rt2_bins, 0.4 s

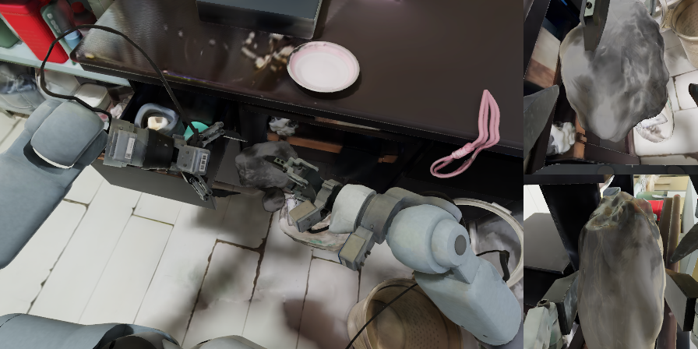R 386 175 688, 26 91 -32, 3 33 94, 60. L 359 219 701, 41 -76 -49, -85 -14 -50, 101. Camera 111 81 1195, 44 18 -88, 39 -92 0

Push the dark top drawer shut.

0 137 78 110 112 135 123 180 97 176 127 121 143 174 72
